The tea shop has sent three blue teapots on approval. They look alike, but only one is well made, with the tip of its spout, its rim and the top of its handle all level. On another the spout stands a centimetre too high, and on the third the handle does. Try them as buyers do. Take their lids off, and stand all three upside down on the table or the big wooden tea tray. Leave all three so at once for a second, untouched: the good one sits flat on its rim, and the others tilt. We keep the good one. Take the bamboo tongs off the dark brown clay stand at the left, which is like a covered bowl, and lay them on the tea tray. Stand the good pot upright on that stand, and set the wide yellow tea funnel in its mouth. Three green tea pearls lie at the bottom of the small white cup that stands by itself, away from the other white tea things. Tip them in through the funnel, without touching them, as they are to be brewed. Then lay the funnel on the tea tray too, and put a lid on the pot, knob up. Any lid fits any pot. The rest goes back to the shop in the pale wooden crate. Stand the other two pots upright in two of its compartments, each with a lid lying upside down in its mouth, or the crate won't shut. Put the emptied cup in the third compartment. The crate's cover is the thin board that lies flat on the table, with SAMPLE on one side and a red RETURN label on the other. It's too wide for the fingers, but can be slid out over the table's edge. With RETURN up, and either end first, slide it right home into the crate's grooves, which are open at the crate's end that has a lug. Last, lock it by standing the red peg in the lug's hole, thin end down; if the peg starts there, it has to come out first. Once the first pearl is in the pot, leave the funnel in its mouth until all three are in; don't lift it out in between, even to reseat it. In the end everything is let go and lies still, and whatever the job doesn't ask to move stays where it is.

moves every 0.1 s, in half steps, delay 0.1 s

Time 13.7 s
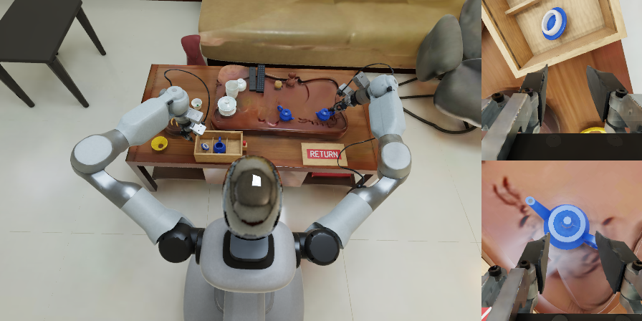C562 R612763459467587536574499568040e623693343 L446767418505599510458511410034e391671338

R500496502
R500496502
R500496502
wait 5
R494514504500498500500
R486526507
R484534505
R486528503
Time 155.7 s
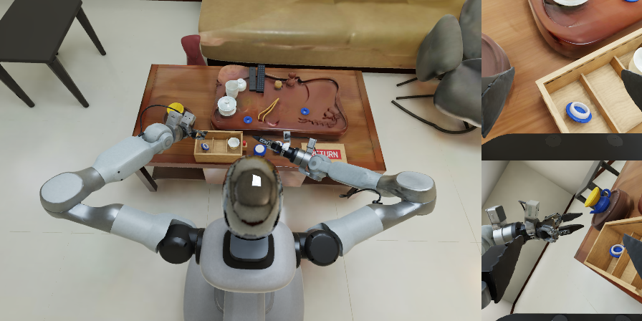C562 R513742405410497544520585548085e638697321 L450759429535571562587501450091e373681311

L431488533504488498500
L430490535504488498500e499492488
L430490537504488498500e504484494
L430490541504488500500
L432494541504488500500
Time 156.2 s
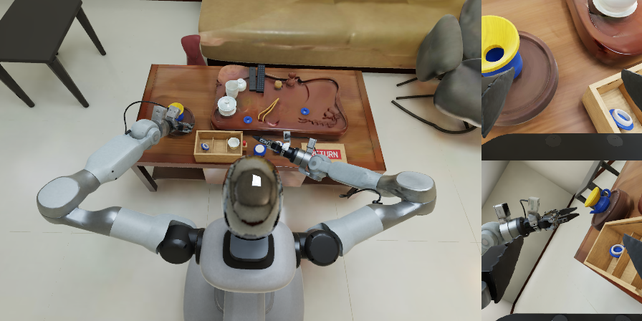C562 R513742405410497544520585548085e638697321 L434756437530568567591501459091e372682308

L440496537504490498500
L457500524502494498500
L465504524500494500500e509482512
L471504525502494500500e513478517
L473506525
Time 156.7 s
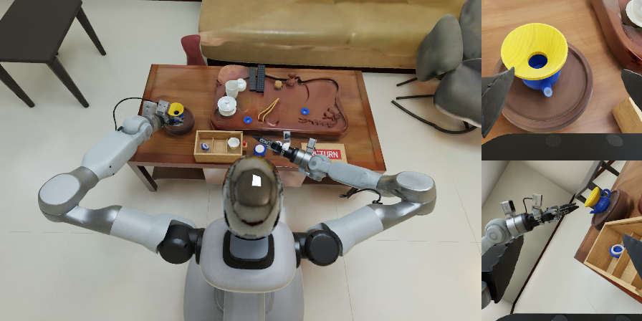C562 R513742405410497544520585548085e638697321 L422755446525565571594502465091e373681310

L479508519500496500500
L481504515
L487498515502496498500
L489498513
L490500510
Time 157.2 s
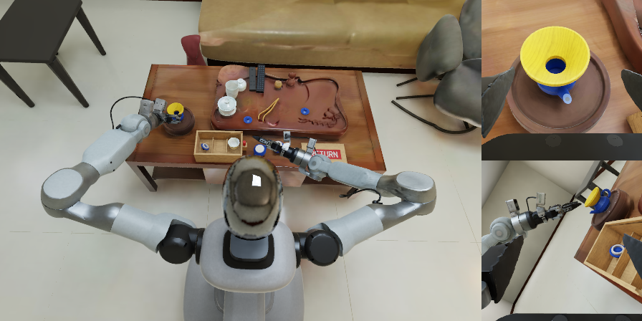C562 R513742405410497544520585548085e638697321 L419757449524565572595501468091e374679312

L490498510
L490498510500498500500
L492498510
L494496508
L496496504
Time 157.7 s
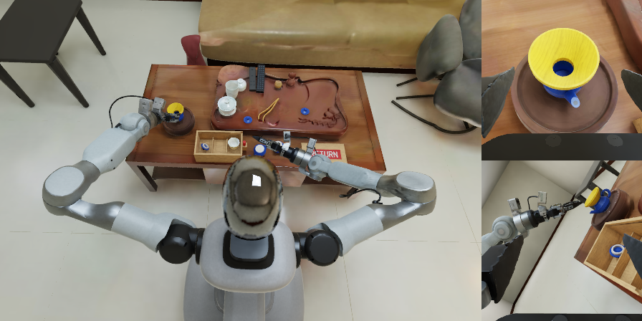C562 R513742405410497544520585548085e638697321 L417757451523565572595501469091e375679314

L500496502
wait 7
L505510514502498500500
L507520526
L507526524
L503518520502500500500
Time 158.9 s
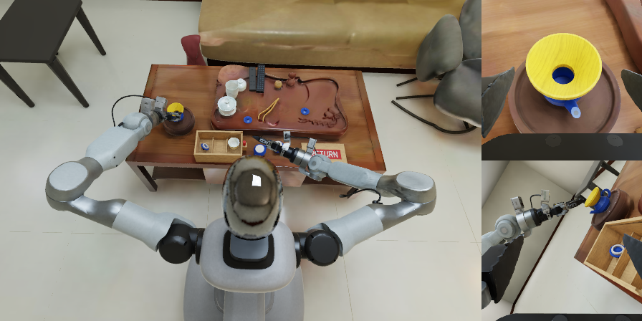C562 R513742405410497544520585548085e638697321 L418759454523564573595501469091e377678318

L503514516
L501514512
L503510512
L502506510
L500506508
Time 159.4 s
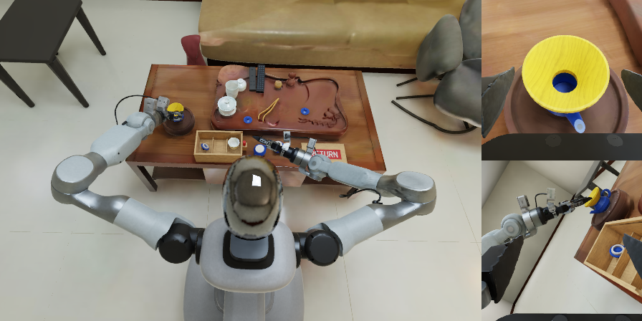C562 R513742405410497544520585548085e638697321 L419763458523564574595501469091e379678322

L500508508
L500508508
L502506508
L500502504500500500494
L498502502500500500494
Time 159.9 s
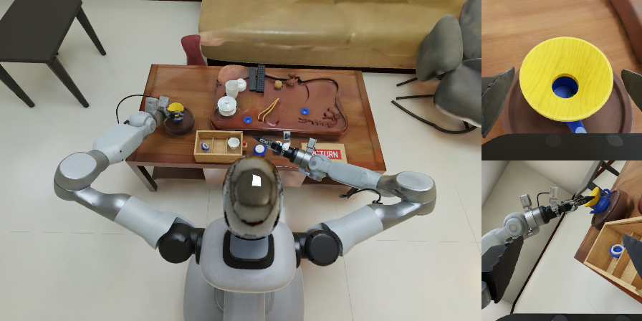C562 R513742405410497544520585548085e638697321 L420764459523564574595501469091e380678325

L498500500500500500488
L498500500500500500488
L500500500500500500488
L500502500500500500488
L500502500500500500494
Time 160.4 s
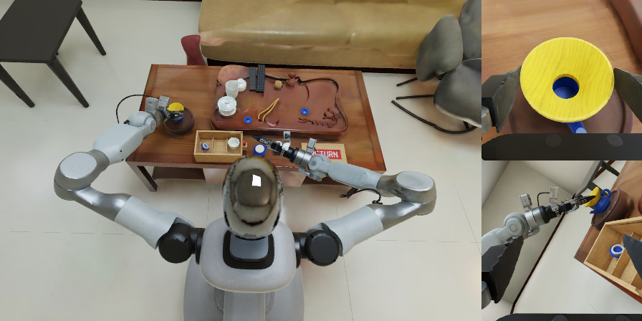C562 R513742405410497544520585548085e638697321 L420764460523564574595501469079e380678325

L500500500500500500494
L500500500500500500494
L500500500500500500504
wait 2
L500494500
L500484500
L502468500
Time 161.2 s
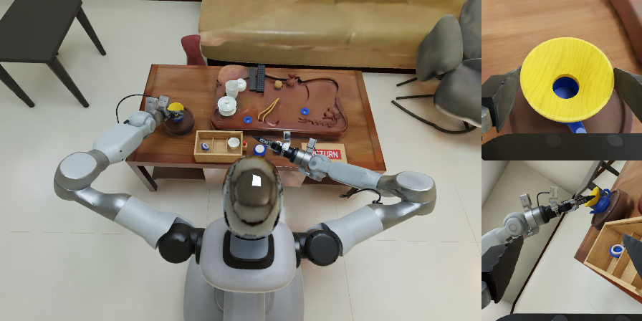C562 R513742405410497544520585548085e638697321 L420763460523564574595501469079e380677325

L506456500
L532438506
L557424513
L573434517
L567456515
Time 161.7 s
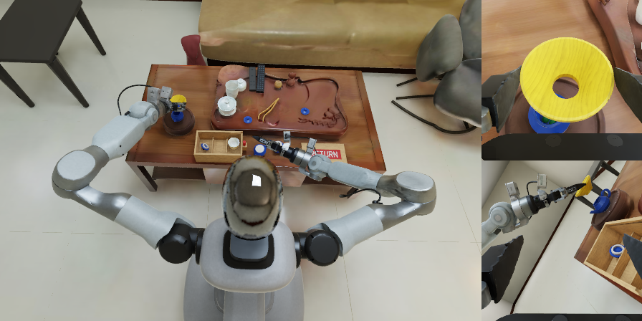C562 R513742405410497544520585548085e638697321 L427749462523564574595501470079e382673324

L563472511
L540484506
L542488508
L555492511
L573482517
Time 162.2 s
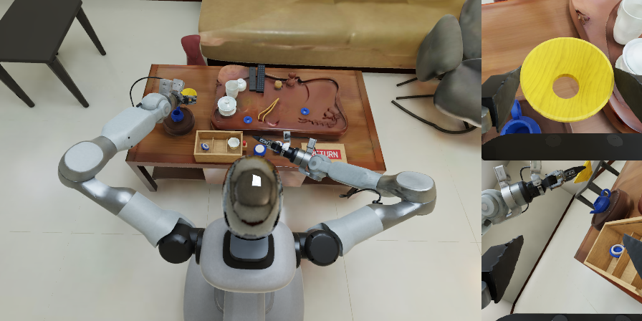C562 R513742405410497544520585548085e638697321 L440743464523564574595501470079e388668330

L543488510
L539492512e515500521
L553496516
L575492517
L543494512
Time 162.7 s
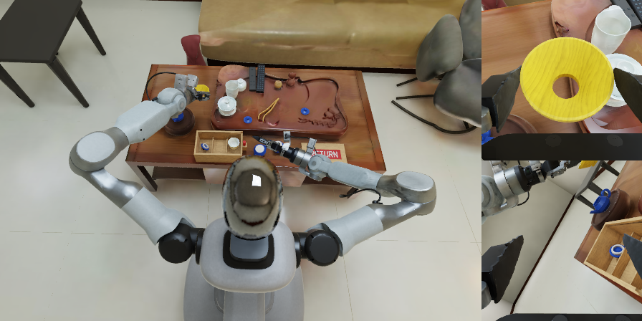C562 R513742405410497544520585548085e638697321 L455740468523564574595501469079e395665337

L541498512
L553502518
L575502517
L541500512500498498500
L539504512
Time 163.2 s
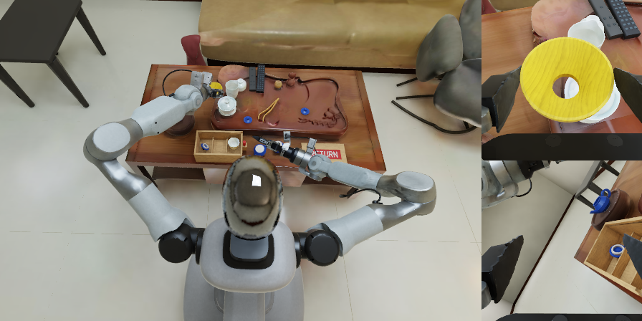C562 R513742405410497544520585548085e638697321 L469740471523564573595501469079e404663345

L553508520
L575510519
L541506512e521512525
L537510512e519516523
L549518516
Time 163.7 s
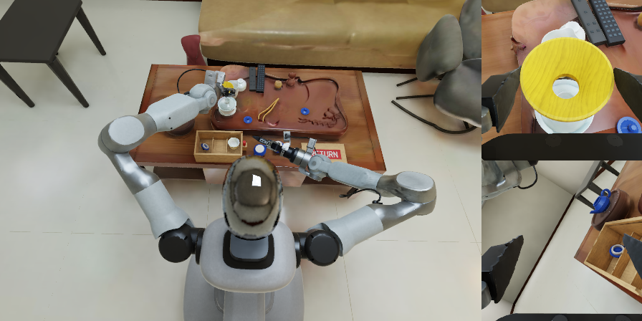C562 R513742405410497544520585548085e638697321 L482742474523564574595501470079e412664352

L571522517
L541510512
L535516514
L547524518
L567534515
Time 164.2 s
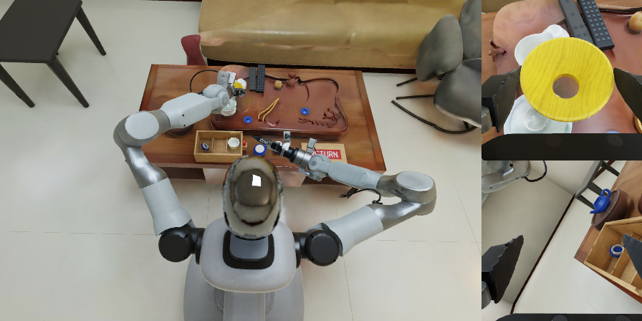C562 R513742405410497544520585548085e638697321 L495747477523564574595501470079e421667359

L537518512
L531522513e519526521
L541534516e527538529
L559548511
L533526510
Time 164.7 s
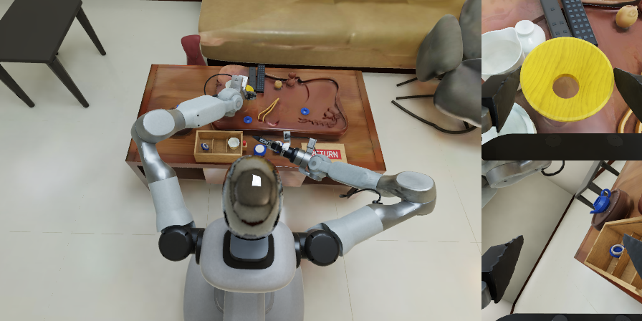C562 R513742405410497544520585548085e638697321 L508755480523564573595501470079e430674366

L525530513
L531544515
L540560508e525556527
L518534507e507544516
L510530508
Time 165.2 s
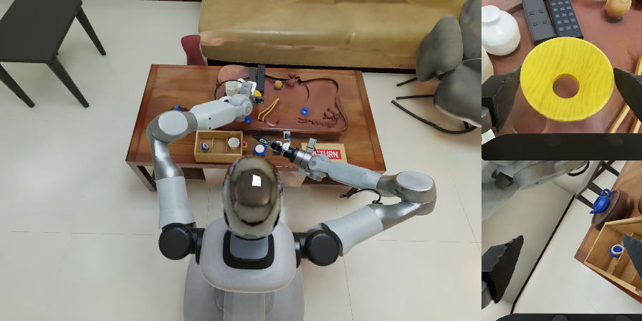C562 R513742405410497544520585548085e638697321 L516765482523564574595501470079e437682371

L510530508
L512536503
L508530504e500536510
L502520506e494534506
L500518502
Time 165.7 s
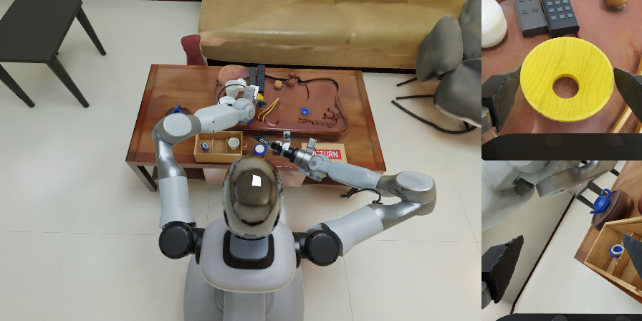C562 R513742405410497544520585548085e638697321 L519772483523564574595501470079e439689373

L498514504
L498514502
L498512502
L498512502e490524502
L496514502e490528502
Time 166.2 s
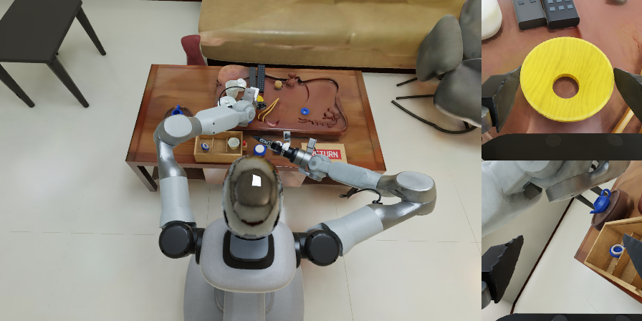C562 R513742405410497544520585548085e638697321 L520775483523564574595500470079e439692374

L498514500
L498508502
L498504502500498500514
L498502502500500498513
L500500502500500498510
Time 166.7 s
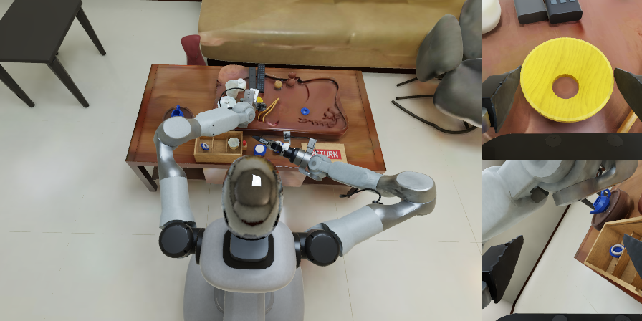C562 R513742405410497544520585548085e638697321 L520778483523564574595500470084e438696374

L496500502
hold
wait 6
L493478482
L488456465
L490448448498502502494
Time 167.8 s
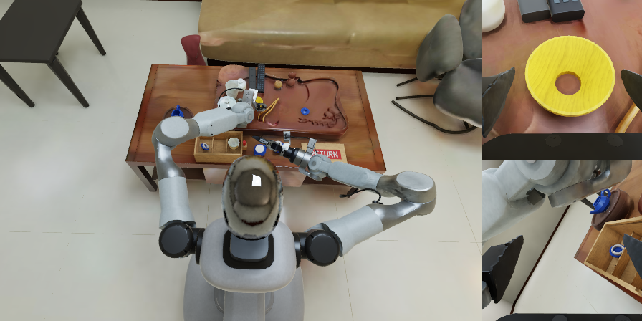C562 R513742405410497544520585548085e638697321 L518775481522564574596500471091e435694374

L489460436492502502494
L487470433490502502488e455476480
L483478433490502502488e455484480
L483492429488504505488
L485496433490504504488
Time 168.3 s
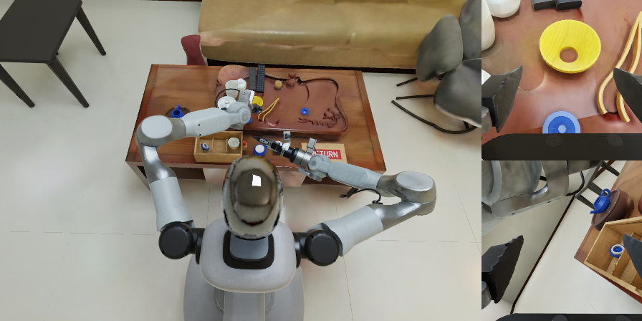C562 R513742405410497544520585548085e638697321 L512767467521569569596500472078e425687369

L490496450494502502488
L492506462494502502488
L493514468492502502488
L491516474494502502488
L491514480496500502488
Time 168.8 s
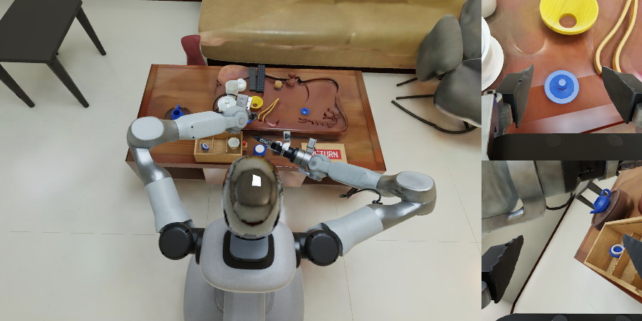C562 R513742405410497544520585548085e638697321 L509768456520574564596499471059e420684366

L491512482496500502488
L495510486496500502488
L493508488498500502490
L495508488498502502494
L496508490
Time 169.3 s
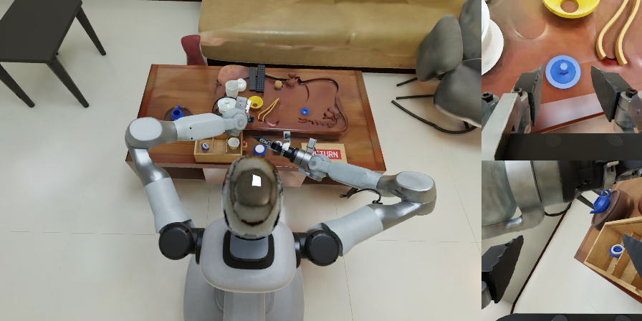C562 R513742405410497544520585548085e638697321 L508770453519576562596500471041e418684366

L494506490
L496506490
L496504494
hold
hold
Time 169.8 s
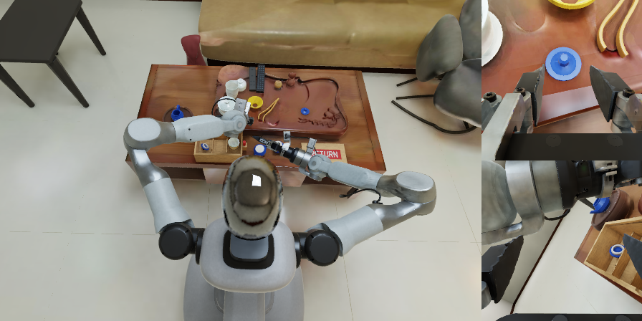C562 R513742405410497544520585548085e638697321 L507771451519576562596500470040e417685365

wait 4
L502516510498500500500
L505526518
L503532520
L503524516
L503520514
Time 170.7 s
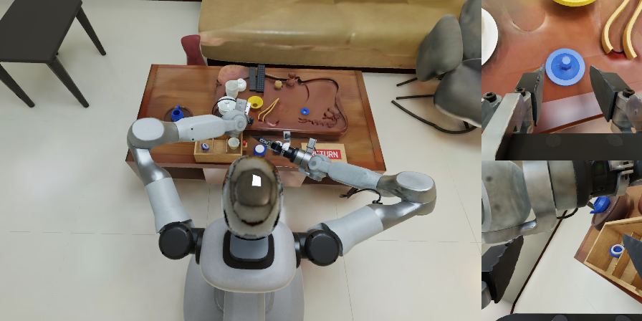C562 R513742405410497544520585548085e638697321 L508776454519577561595500470040e419687367

L503516512
L502514510
L502510508
L502510508
L502510508
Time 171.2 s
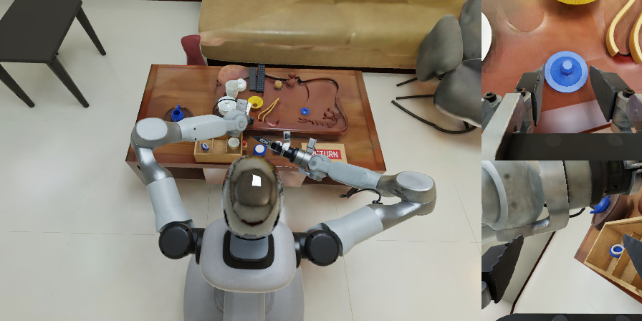C562 R513742405410497544520585548085e638697321 L509779456519577561595500470040e421689368

L502510508
L502508506
L500506502498500502494
L500504500498500502494
L500502500500500500488
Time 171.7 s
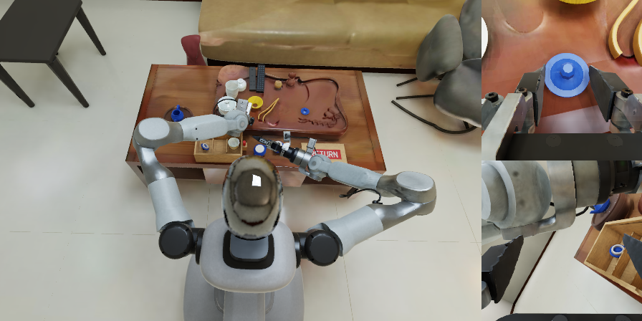C562 R513742405410497544520585548085e638697321 L509780457519577561595500470037e422689369

L500500502500500500488
L500502500500500500488
L500502500498500500488
L500502500498500500488
L500500500500500500488
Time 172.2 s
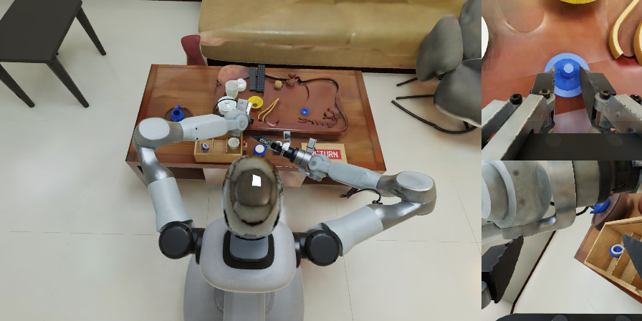C562 R513742405410497544520585548085e638697321 L509780457519577561595500470019e423689369

L502500500500500500490
L502502498500500500492
L500502500500500500495
L502502498500500500495
L502502498500500500504
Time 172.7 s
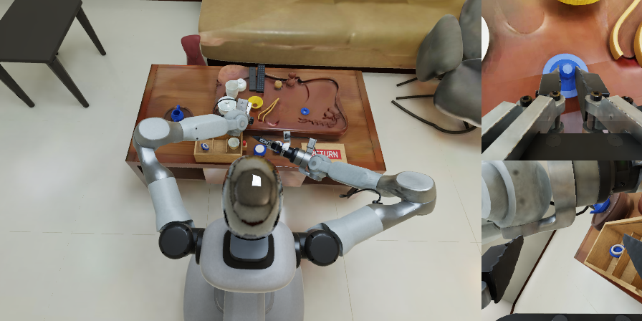C562 R513742405410497544520585548085e638697321 L509780458519577561596500470013e423689369

hold
hold
hold
R504514498499506486500 L498476498
R506526494499512472500 L496450498
R506518490499514474500 L474440497
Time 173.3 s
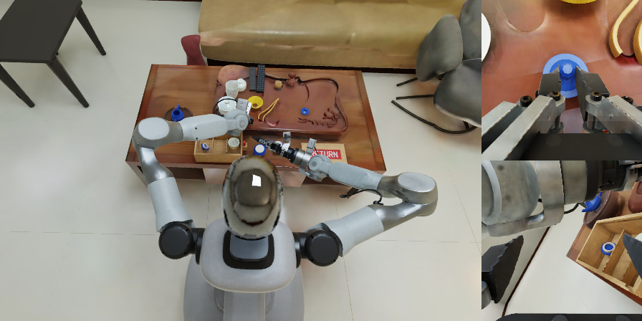C562 R513745405412504547529584546085e638696319 L508778457518577561596501471013e421688368

R501514488499512478500 L451450490
R501514488499510480500 L445464487
R502512490499508480500 L445472483
R504514490499510480500 L441476481
R502514490499510480500 L435478481
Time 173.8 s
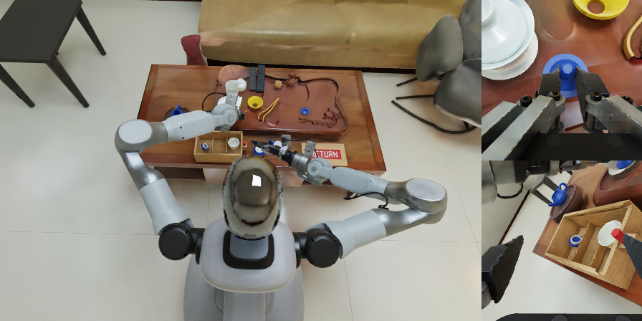C562 R515751404420523556551576541085e640693313 L496767455519577561596500471013e410683361

R502516490499508480500 L437480481
R502516492499508478500 L435482481
R502516492499510478500 L435484481
R498514490499510480500 L435486481
R497516488497508480500 L433488481
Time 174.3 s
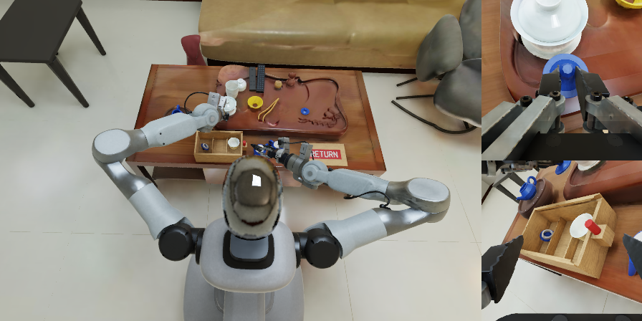C562 R517756403433539563569565534085e639689313 L479763450519577561596500471013e397682350

R500516490497508480500 L433488481e460488450
R500514494499510480500 L433488483e464486450
R500516492499510478500 L431488485
R498516490499508478500e476478537 L431492485
R498516494499508480500e472480541 L431492487
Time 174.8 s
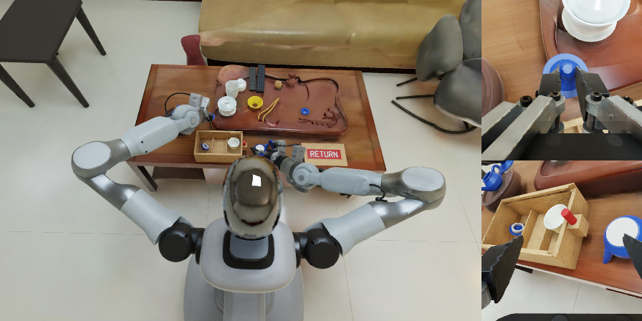C562 R519762402450553569584548524085e632681322 L459760446519577561596500470013e385681336

R500520494497508480500 L431492487
R500520494497508478500 L431492489e474494449
R500518496499508478500 L432494491e478490453
R498518496499508478500 L426496493
R500520496499510480500 L424498496
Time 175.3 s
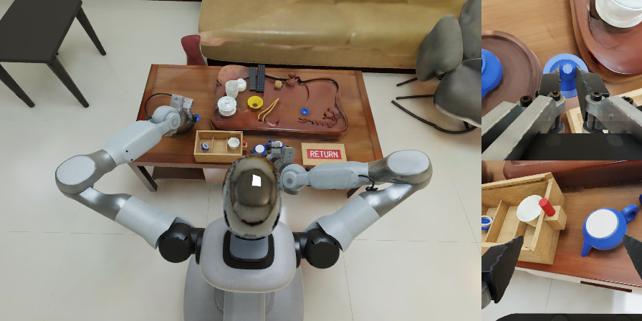C562 R520767401466562571593533516085e623675333 L444758444519577561595500470013e378682325

R500520498499510480500 L430500503
R500518500497508480500 L438500509e495488476
R498514504499506484500 L444502511e501478484
R500510504499506488500e469504529 L453500512
R502508500498504492500e489514519 L470500507502498500500
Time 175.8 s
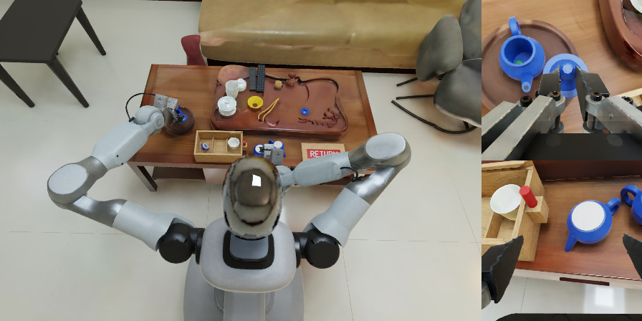C562 R521771401483567572598517508085e609669345 L429759444519577561595500470013e376682319

R500512504499506488500 L486498503
R502518508499510480500 Le514464501
R498520506497508480500 Le518454503
R498508506500504490500e477516525 L496498500
R500506506500506492500e487522521
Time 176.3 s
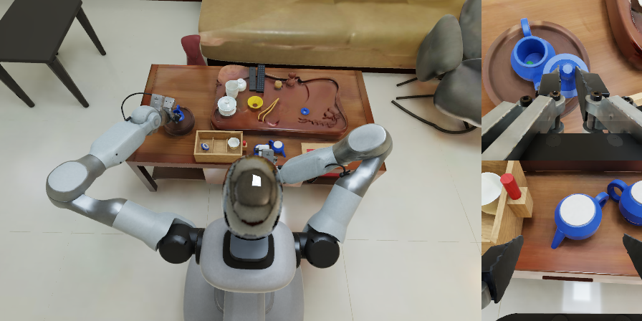C562 R522775402496569572600504502085e598669352 L426759445519577562596501471013e377677318

R502510504498506490500
R498510506500504490500 Le516466503
R500510506500506490500 Le522458505
R502510506500506490500 L494500500
R500508508500506490500 L496502498
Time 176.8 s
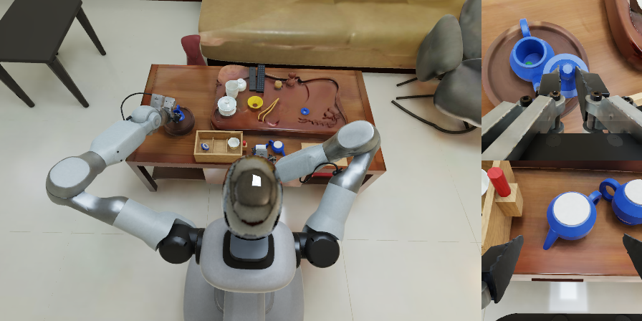C562 R522777403506570571600495497085e592671357 L427759445519576562596500470013e380672319

R500506504500504494500
R498502502 Le514476503
Le514476503
hold
hold
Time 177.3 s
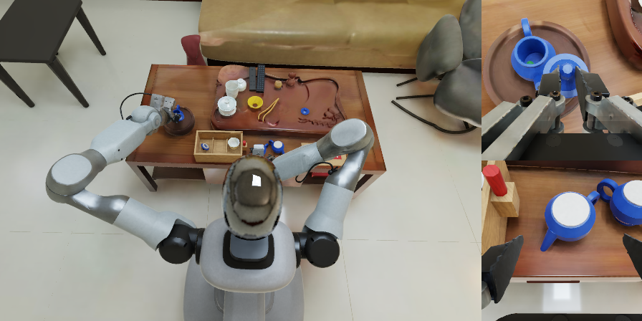C562 R522778403510570571599491495085e588671359 L426759445519577562596501471013e382669320

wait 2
L491502518
L482502535
L470502547
L472504547e528484537
L478504539e528482533
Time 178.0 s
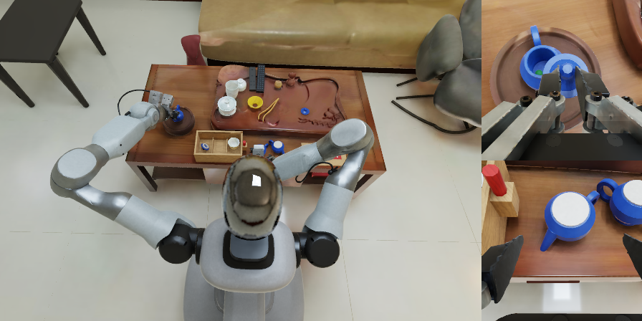C562 R522778403510570571599491495085e588671359 L423760451519577561595500470013e384669324

L479512527
L483518521
L487518517
L491510516500502502500
L495504512e515492515
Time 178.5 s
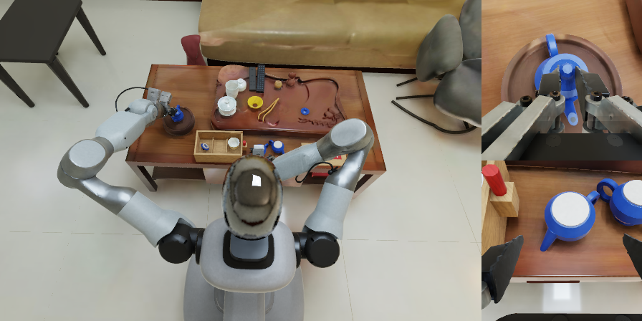C562 R522778403510570571599491495085e588671359 L420763457519577561595500470013e388668330

L496504508e515490511
L494510502
L494512502
L498514500
L498512500
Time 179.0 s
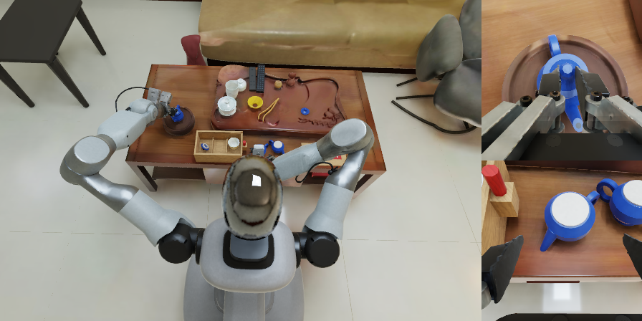C562 R523778403510570571599491495085e588671359 L420765458519577561595501470013e390667332

L498508500500500500514
L498504500500500500513
L498502500500500500511
hold
hold
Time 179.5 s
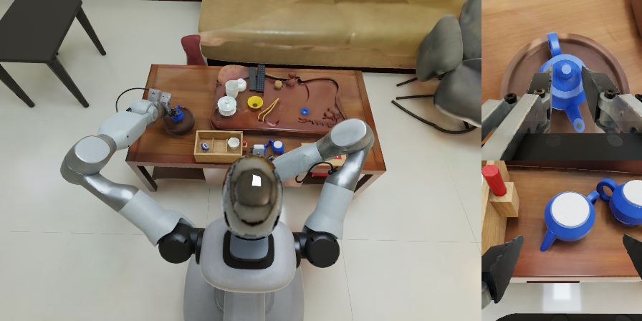C562 R523778403510569571599491495085e588672359 L420766458519577561595501469026e390667332

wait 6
R501516520498498500500 L498484490
R504530536 L495470482
R507524528 L497476486
R505520522 L497482486
R501522522 L495484482
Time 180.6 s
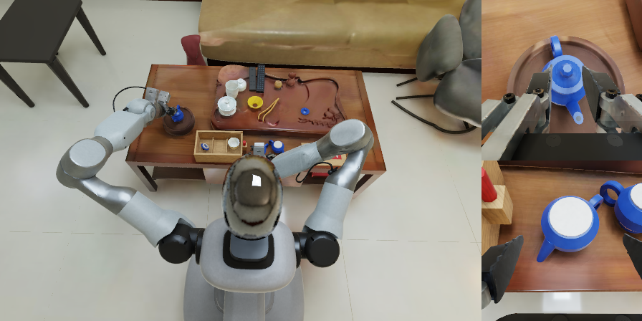C562 R523782409509570571600491496085e588674360 L418762456519576562595501470026e389666329

R503522522 L497480484
R501518516e506520506 L499486486e510478490
R498510510e506514504 L500494492e514476497
R500510506 L500498496
R498508508
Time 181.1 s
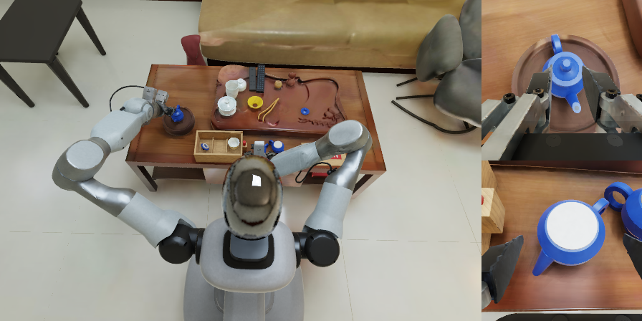C562 R524786413509570571600491495085e589678361 L418758454519577561595501470026e389662326

R500510508
R498508508
R498508506 Le512486503
R498508506 Le516484505
R498510506
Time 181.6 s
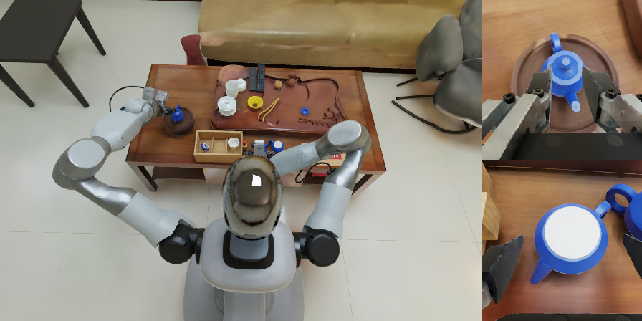C562 R524788415510570571600491495085e589679362 L418758454519577561595500470026e390661326

R498506504
R496502500498498500465
R496500498498498500465
R498500500500500500473
R498500500500500500489
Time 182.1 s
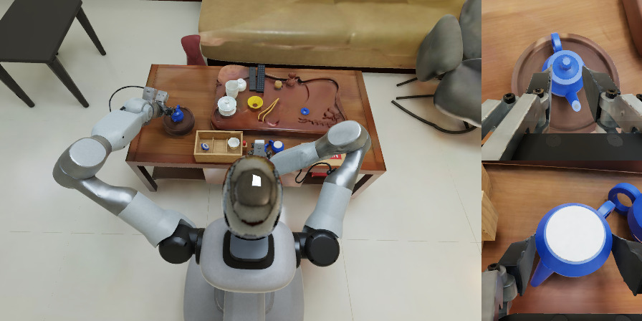C562 R524789416509570570600491496062e589680362 L418758453519577561595501470026e391660326

R498500500500500500489
R498500498500498500489
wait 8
R498474500500498502490 L517498485512506505509
R498450500500496506490 L535496470525512511509
R492444504501490518490 L550504454525518513507
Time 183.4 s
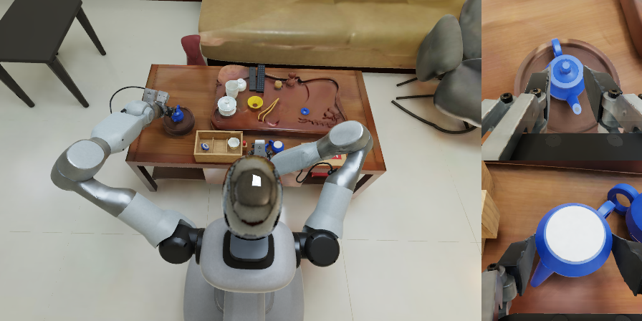C562 R524786415507571570600492498062e592679360 L419757453518573566594506467030e390660324

R488456503499482528490 L554504451525518513500
R490462500500478532490 L552500454527516513500
R490464500500480532490 L552504452527518513500
R490464500500480532490 L550504452527518513500e475522471
R488464503500480532490 L548502454527516513500e477524477
